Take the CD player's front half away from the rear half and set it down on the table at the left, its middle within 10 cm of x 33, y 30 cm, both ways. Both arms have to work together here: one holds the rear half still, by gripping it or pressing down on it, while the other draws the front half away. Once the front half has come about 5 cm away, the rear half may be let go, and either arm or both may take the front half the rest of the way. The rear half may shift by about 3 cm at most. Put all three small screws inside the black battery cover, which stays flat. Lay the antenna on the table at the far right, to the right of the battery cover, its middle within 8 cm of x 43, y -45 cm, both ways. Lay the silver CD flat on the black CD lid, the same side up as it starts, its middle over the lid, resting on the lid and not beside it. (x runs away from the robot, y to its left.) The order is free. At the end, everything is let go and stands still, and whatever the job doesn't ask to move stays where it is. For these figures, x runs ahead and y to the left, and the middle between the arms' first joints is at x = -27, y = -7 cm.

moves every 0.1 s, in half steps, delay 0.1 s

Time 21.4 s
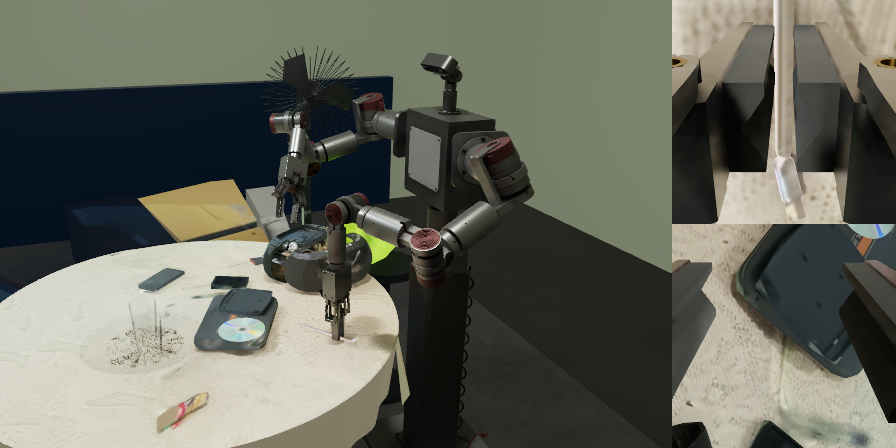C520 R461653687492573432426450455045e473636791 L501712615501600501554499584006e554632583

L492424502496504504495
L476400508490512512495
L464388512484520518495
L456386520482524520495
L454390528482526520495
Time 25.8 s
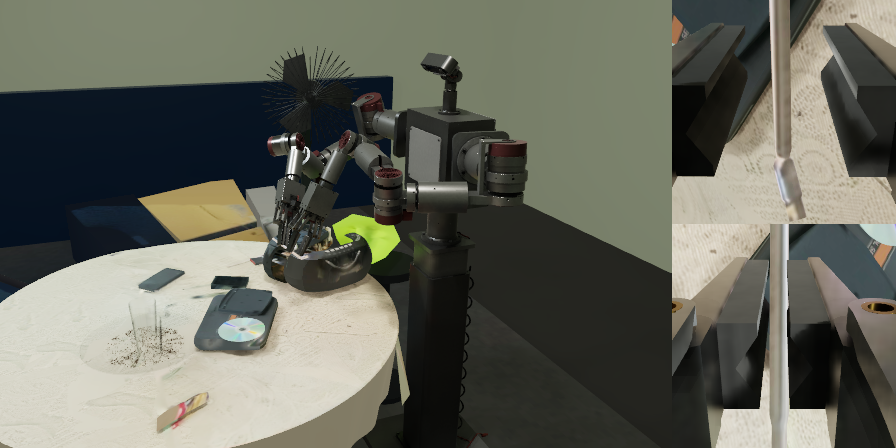C520 R459668674491573432426449455006e483642783 L469668659457587475575550544028e534605626

hold
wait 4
L506490502
L510478506
R488500514500506496494 L518462504504492502540
R478500528502510492494e506508504 L526452502508484502540
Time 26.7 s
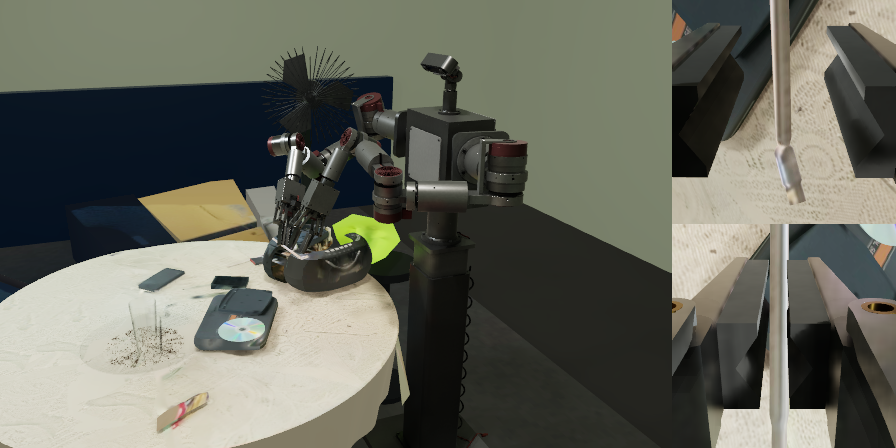C520 R459667674491573432426450455006e482642783 L470665659457587474574550545035e533604626

R450500560502520484494e496506516 L522474478518464506540
R430500586502528478494 L514498454528446510522
R418500600504532474494 L510514440530440510510e500516442
R412498604504532474494 L510518438530438510500e504520442
R410496606504532474494 L510516436530436510500
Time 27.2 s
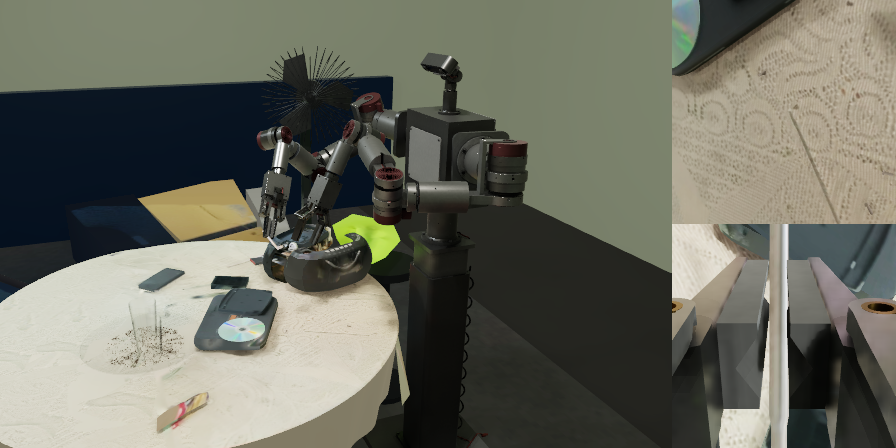C520 R444667692490576436410465472006e479642789 L475661652461589476543541581082e534604619

R410498608504534472494 L510516438532436510500
R412498606504534474494 L510516438532438510500
R414500606504534476494 L510518436532436510500
R418510604504536478494 L512518436532436510500
R422520604504536482494 L512518438530436512500
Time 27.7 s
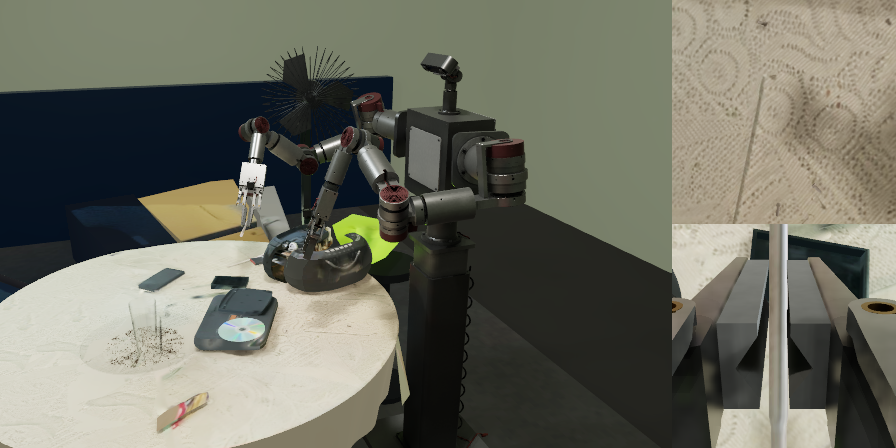C520 R422668719491581442401489501006e470637801 L477664637465592481484514598082e536612605

R428534606506534486494 L512518438530436510500
R432544606506534488494 L512518438532438510500
R438556606506536490494e504518542 L510518438532436510500
R442564606508536494494e510524540 L512520436532436510500
R446574602510536494494 L512518438532436512500
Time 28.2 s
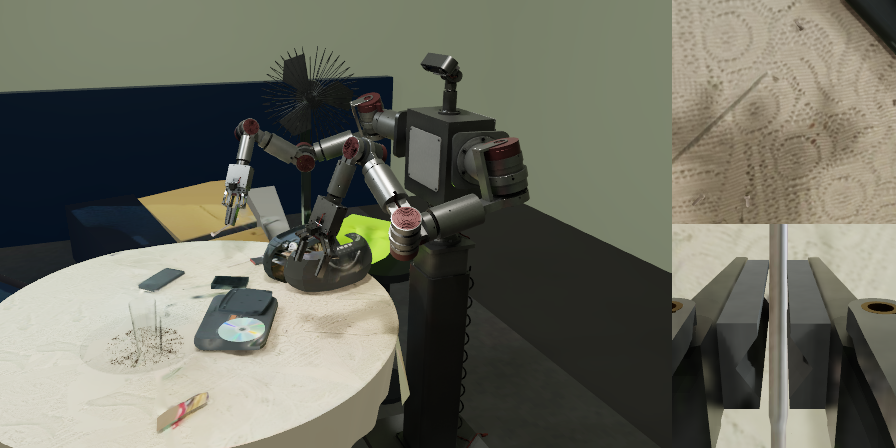C520 R404678745483585450405500532006e468638812 L479668621464593488431483570082e543623593

R448576602510536496494 L512518438530436510500
R458574586508528498494 L512518438530438510500
R468574572506522498494 L512518438532438510500
R482572540502514498494 L512518442528442510500
R494572516 L512516450524448508500
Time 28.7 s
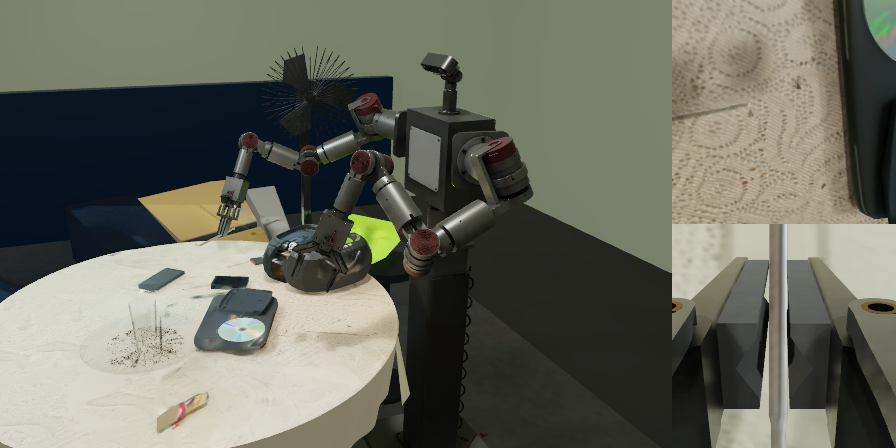C520 R393696766473588461416499555006e472644821 L482672606461592493408462512082e553633584

R500560506 L508512466518466506500
R502548502 L506508478510480504500
R502530500 L504504490504492500500
R502518500 L502502496
R500508500
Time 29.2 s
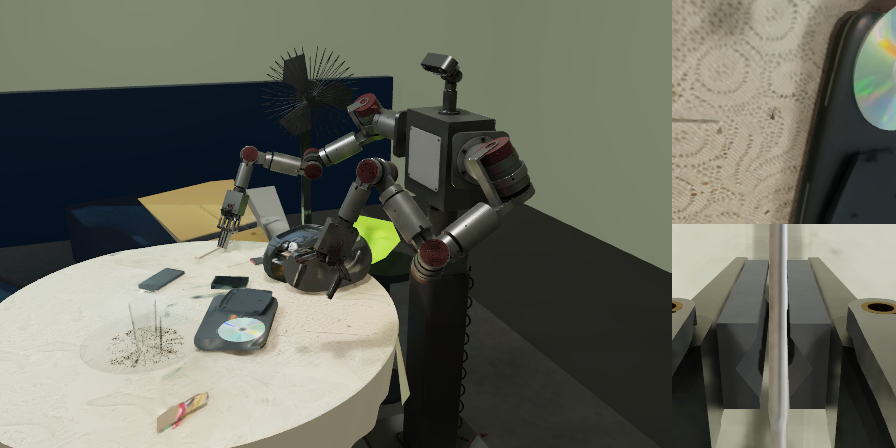C520 R392708768473588462417499556006e475647823 L483673600459591494410458486082e557637582

hold
hold
hold
R502500498502500500518 L492506498500502506460
R500500500502500500518 L484512494502506512460
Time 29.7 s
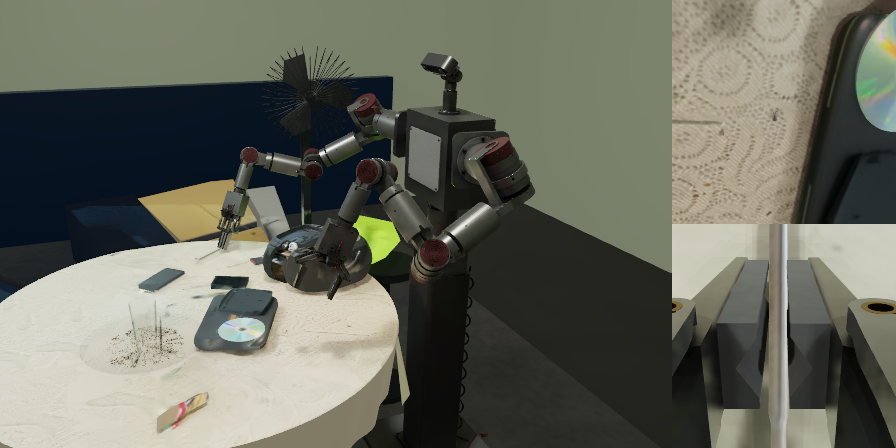C520 R392709768473588462417499556006e475648823 L483674600459591494410459486082e558637582

R500500500500500500515 L468528486502514524460
L456538478502518536468
R502488502 L454550472504520540483
R504478504 L450554470504522542493
R508452506 L452558468504522542500
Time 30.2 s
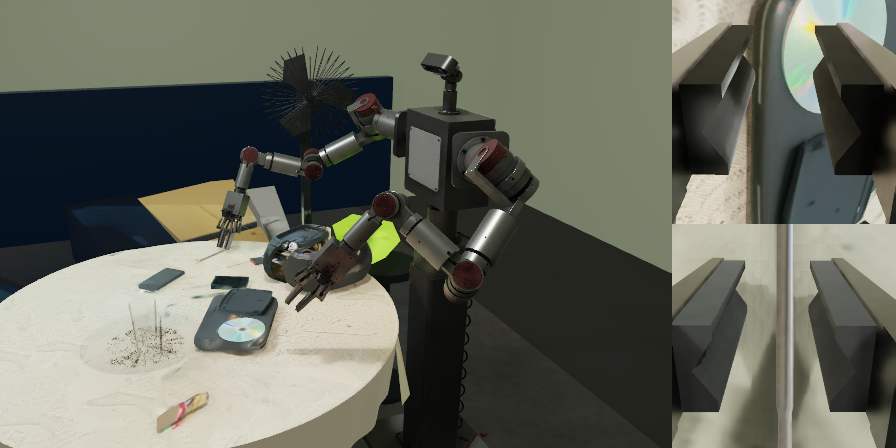C520 R393709767474588462417500556023e475648822 L472678598436576504424436498021e577648575

R514432508 L452560472506524542500
R536424490500500502477 L450558474506522542500
R558424470498502502477 L452552478508522540500
R540460478500500500488 L472532482508510524500
R548462470500500500500 L474524480508504516500
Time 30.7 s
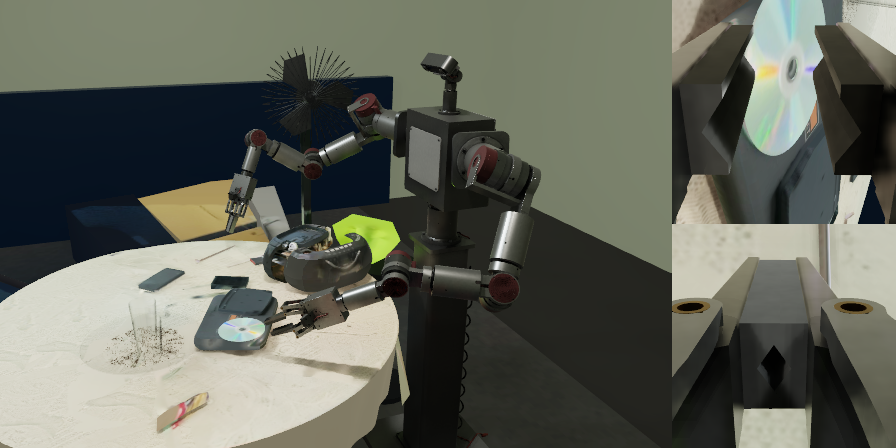C520 R401691765472588461418499557000e475647823 L457692591413544525458410510021e597655574

R536470476 L476520492502506514500
R552460464 L472518486508504512500
R538472476 L474514496506506512500
R550460464498500502500 L468518512512502508500
R574444452498504502500 L464532516506500506500
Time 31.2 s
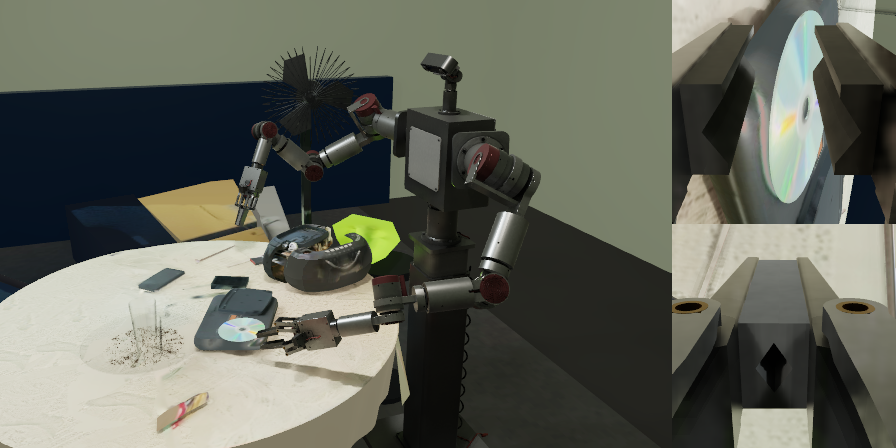C520 R412682758472587461419500559000e475648818 L451698587411533530469406512021e592657576

R592442440 L470524514
R594448440502502500500 L480512512
R598460440504502498500 L490504506
R602468438506500496500e500480430 L496500504
R608480438508500494500e506478426
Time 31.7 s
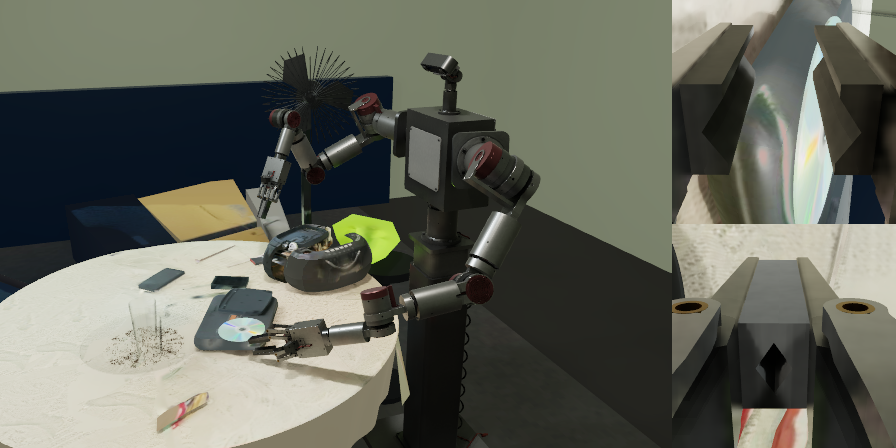C520 R435670744472589463422501562000e477647804 L446703589410531530471405510021e585659582

R610486440510500494500
R600496444510500494500
R590504450508500496500
R554524470
R522540486
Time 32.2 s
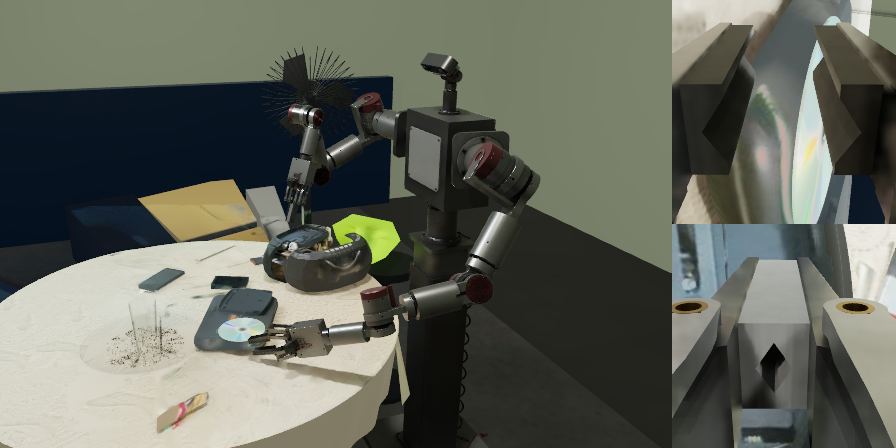C520 R459669732476592471423500564000e482644787 L446703589410531530471405510021e585659582

R506540498
R504530502
R502514502
R500504502e494498506
Re492496504
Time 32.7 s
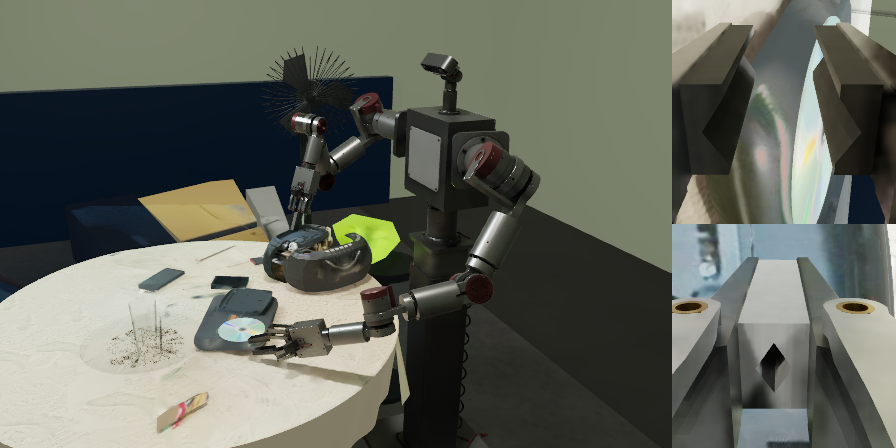C520 R462676730476593470422500563000e486649789 L446703589410531530471405510021e585659582

hold
hold
hold
L492500504
L484500506
L476496510500502498500
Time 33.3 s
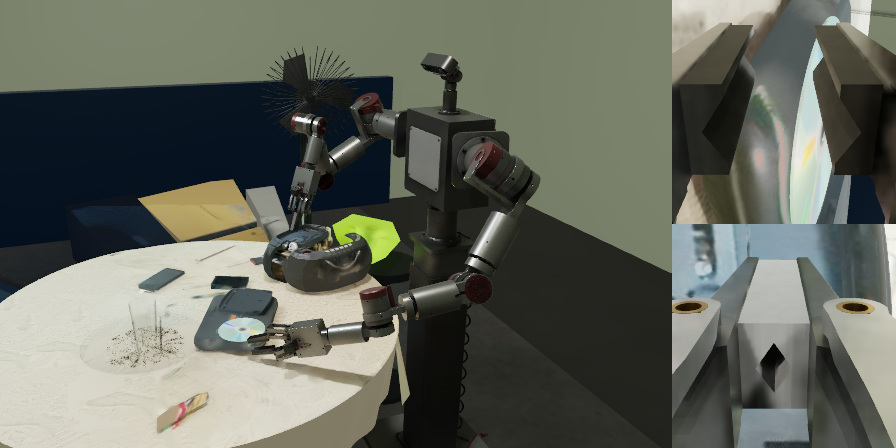C520 R462676730476593471422500563000e485649789 L445703589410531530471405510021e583659583

L474496512
L472494510
L470494510
L474494510
L480494510
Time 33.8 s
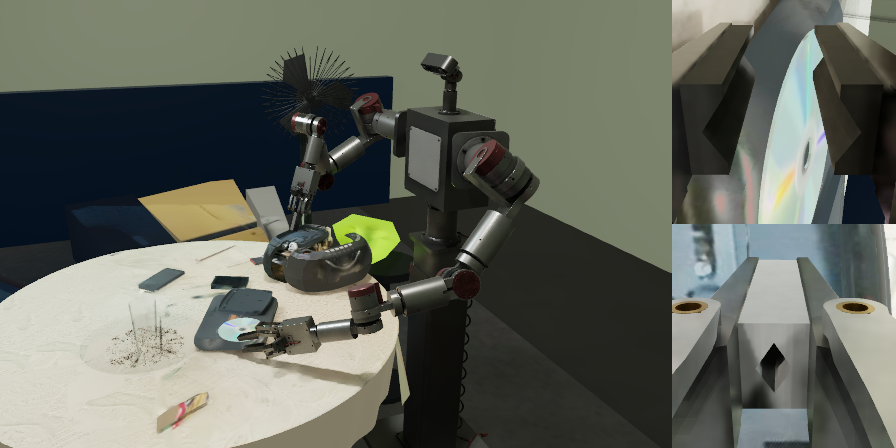C520 R462676730476593471422500563000e485649789 L438702591410531531470405509021e577657584

L490498506500502500480
L496498502500502500480
L498498500500500500490
hold
hold
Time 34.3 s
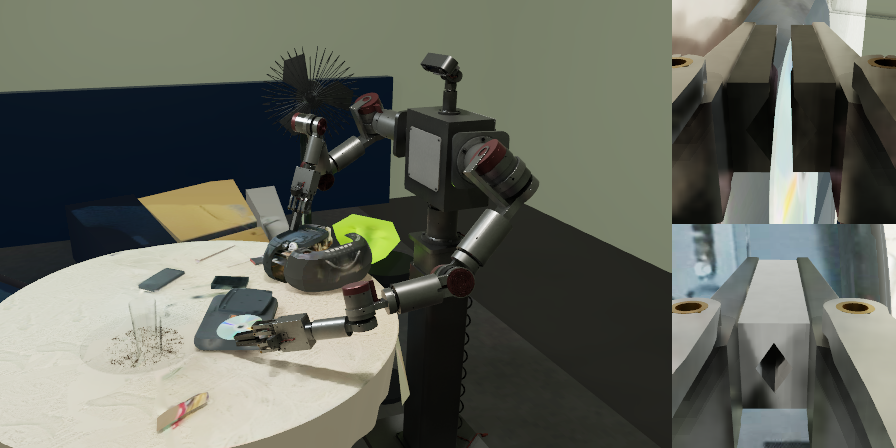C520 R462676730476593471422500563000e485649789 L436701593410531532471405510004e574655585

hold
hold
hold
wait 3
L500488502
L500476506
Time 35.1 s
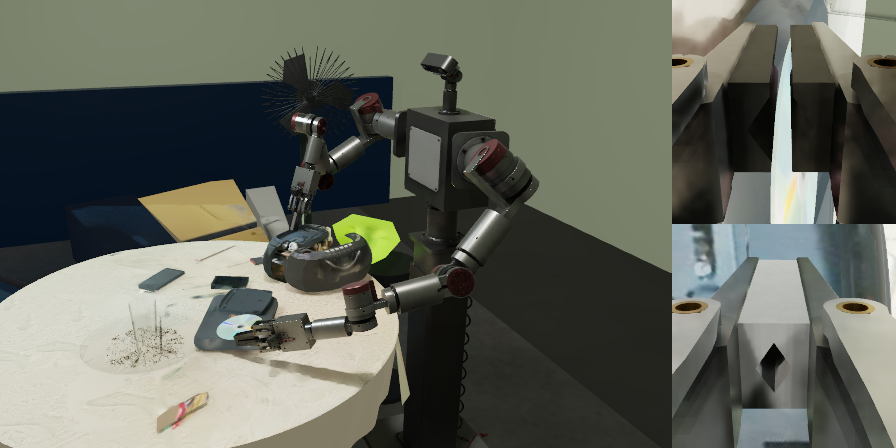C520 R462676730476593471422500563000e485649789 L436700592410531531471405510004e574655585

L502458510
L502444512
L502450526
L502460538
L502480566
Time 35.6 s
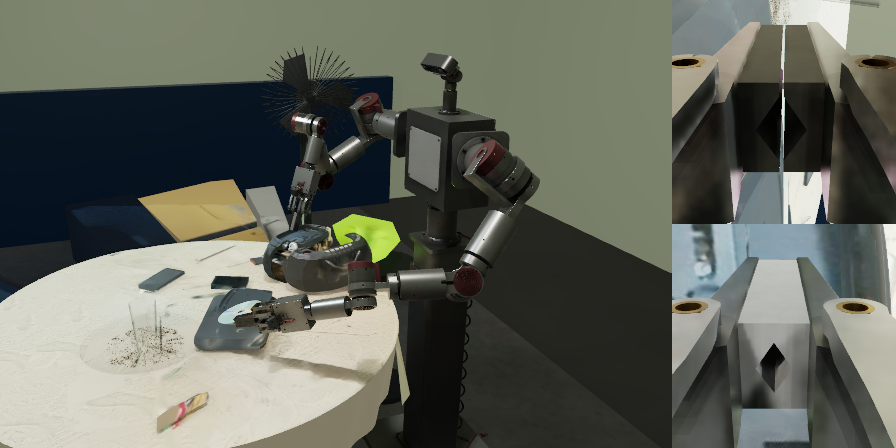C520 R462676730476593471422500563000e485649789 L436690597410531532470405508001e578654580

L502494584
L502502598
L502502600
L502504598
L500506590500502500500
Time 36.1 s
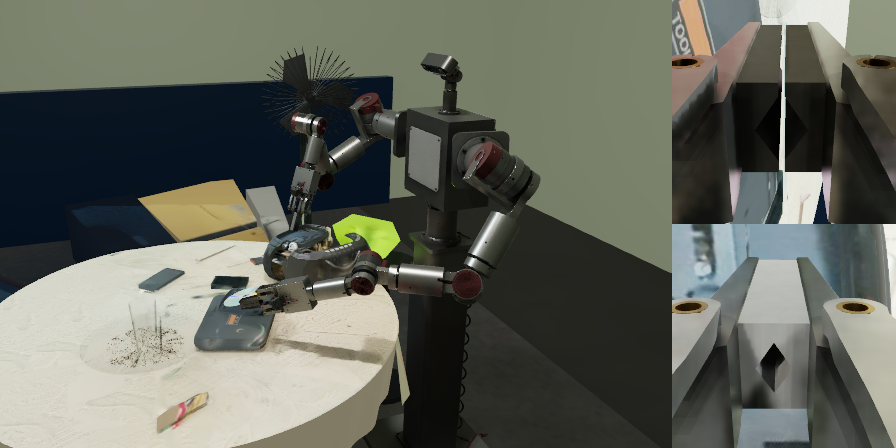C520 R462676730476593471422500563000e485649789 L436688619410532531470405510001e580659587

L500514564
L500520542
L500520526
L500516520500502498500
L500508512
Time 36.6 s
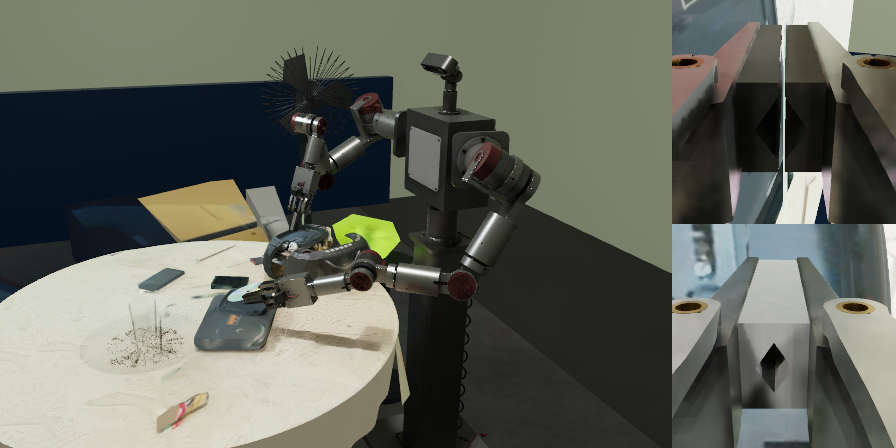C520 R462676730476593471422500563000e485649789 L436691631411532532470405510001e580664598

hold
hold
hold
L500498500500500502514
L500500500500500502512
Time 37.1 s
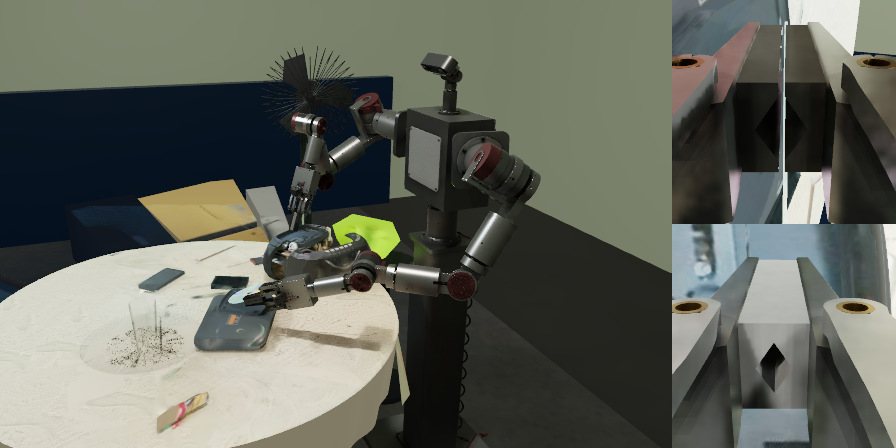C520 R462676730476593471422500563000e485649789 L436692632411533532469405510002e580664598

L502500502500500500509
L500500500
hold
hold
L502504500498500494500
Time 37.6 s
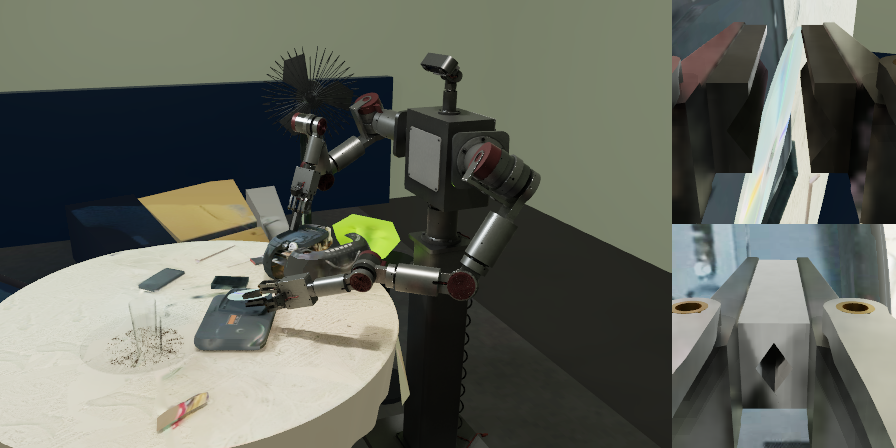C520 R462676730476593471422500563000e485649789 L436692632411532532469405510012e580664598

L502508500496500490500
L508504490496500492500
L518502478496500494500
L528502466
L532504458
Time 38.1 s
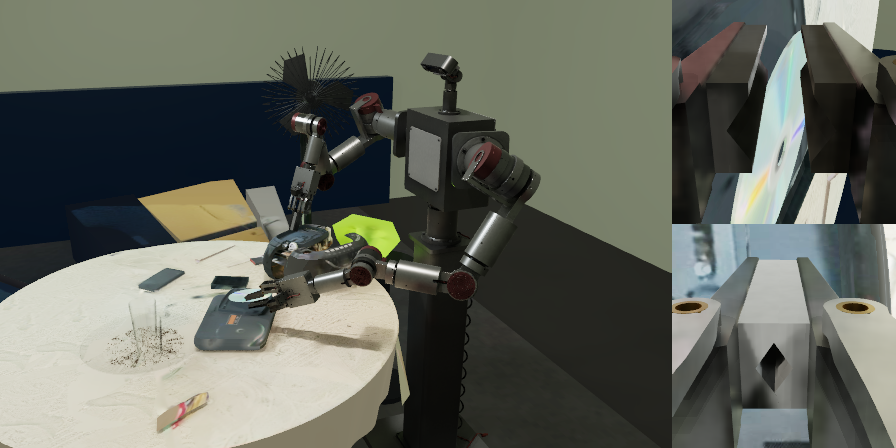C520 R462676730476593471422500563000e485649789 L438693631413538532464408513012e579664597

L546468484492506488540
L560432514484512478540
L564408536476516474540
L566408548474518470540
L566422566472518470527
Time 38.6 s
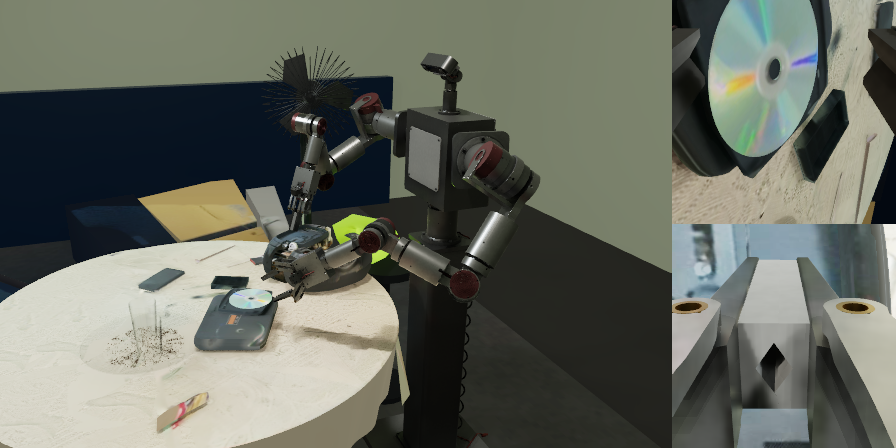C520 R462676730476593471422500563000e485649789 L454681633425557534450418527062e576658589

L568438580472520470514
L570458598474520472500
L570468608476520472500
L574476616476520470500
L574474616476520470500
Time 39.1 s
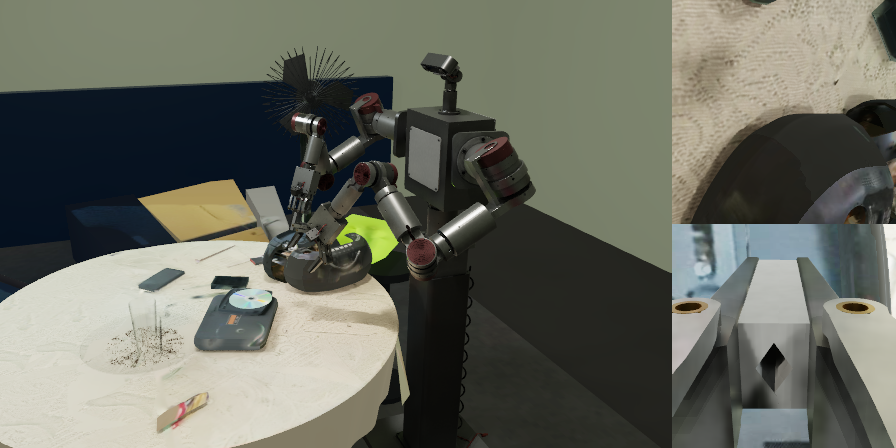C520 R462676730476593471422500563000e485649789 L472672652448581528437442551082e553642595

L572478614474522470500
L572482612476522470500
L570490606476520470500
L568498600476520470500
L558500588478518472500e490404606
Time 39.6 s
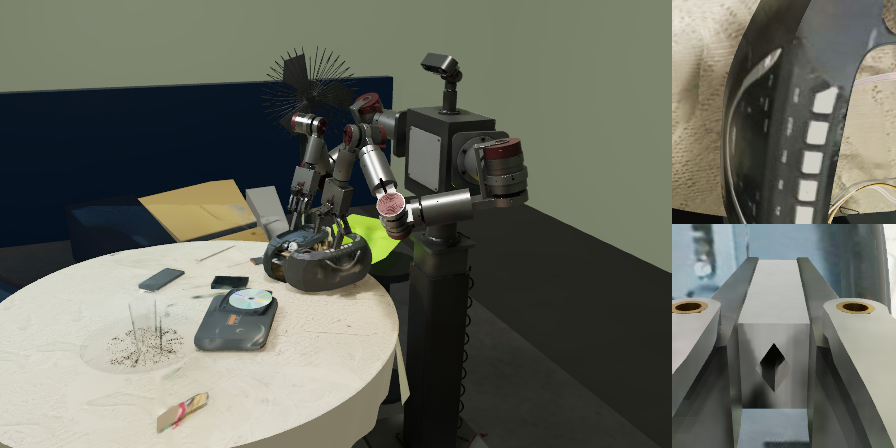C520 R462676730476593471422500563000e485649789 L491670679479597515434475571082e536622624

L552502578480516474500e502392592
L532500550486510484500
L518496532492506492500
L506496514
L498494504
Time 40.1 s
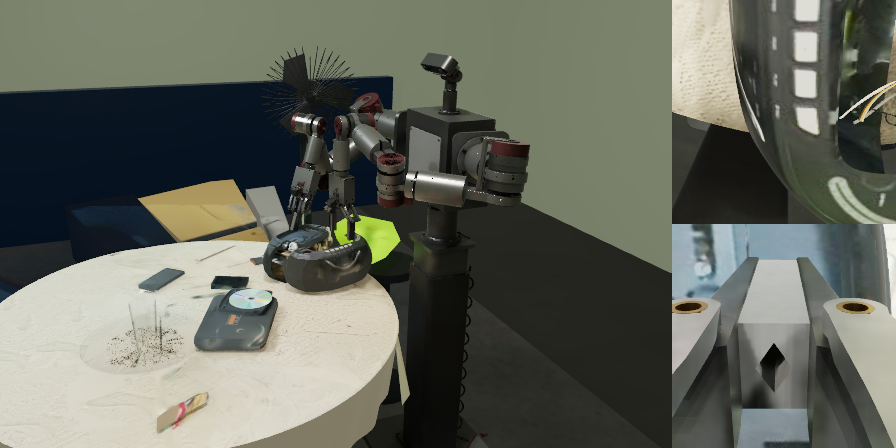C520 R462676730476593471422500563000e485649789 L503671696500600501442499581082e536600644

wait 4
R500502500
hold
hold
hold
R500506500
R500508500
R500506500
